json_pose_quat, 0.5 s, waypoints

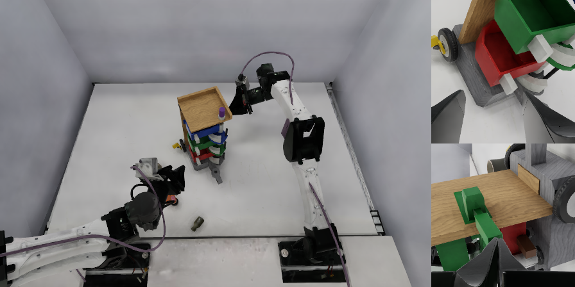R 471 -54 134, -8 94 -33, 11 -32 -94, 0. L 225 120 173, 97 -21 -8, -17 -92 37, 44. Camera -109 9 852, 53 -2 -85, -2 -100 1
{"right": {"position": [0.471, -0.054, 0.134], "rotation": [0.577, -0.814, -0.070, 0.002], "gripper": 0.000}, "left": {"position": [0.225, 0.120, 0.173], "rotation": [0.197, 0.733, 0.059, 0.648], "gripper": 0.044}}

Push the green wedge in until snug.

{"right": {"position": [0.466, -0.058, 0.136], "rotation": [0.582, -0.811, -0.059, 0.017]}, "left": {"position": [0.225, 0.119, 0.173], "rotation": [0.197, 0.736, 0.057, 0.645], "gripper": 0.045}}
